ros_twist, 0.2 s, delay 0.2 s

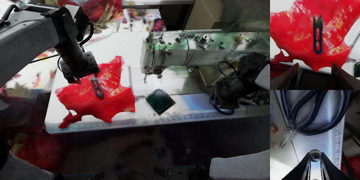R 270 -364 52, 15 -2 -99, -99 8 -15, 19. L 344 144 146, 11 -2 -99, 37 -93 6, 58. Camera 52 1 564, 48 -6 -87, -6 -100 3

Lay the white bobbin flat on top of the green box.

right_twist: {linear: {x: 0.009, y: 0.121, z: -0.002}, angular: {x: -0.06, y: -0.10, z: 0.16}}
right_gripper: {position: 0.008}
left_twist: {linear: {x: 0.000, y: 0.000, z: 0.000}, angular: {x: 0.00, y: 0.01, z: 0.00}}
left_gripper: {position: 0.058}
